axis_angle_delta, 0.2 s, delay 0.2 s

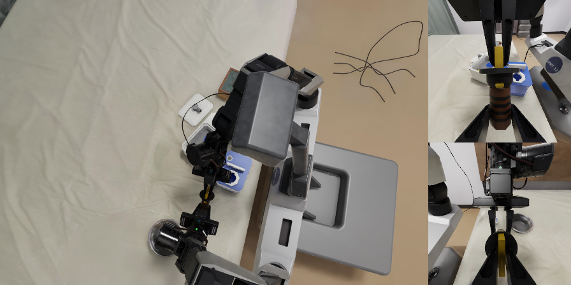R 248 131 235, 0 71 -70, 100 0 0, 8. L 248 181 184, 0 -71 -70, -100 1 0, 26. Camera 207 206 1051, 7 -28 -96, -97 -26 0

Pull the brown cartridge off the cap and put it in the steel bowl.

right position: 0.1 -0.1 0.1; rotation: -0.89 -0.21 -0.40 0.4; gripper: 0.0
left position: 1.0 4.2 -3.7; rotation: 0.99 0.09 0.10 4.5; gripper: 1.4
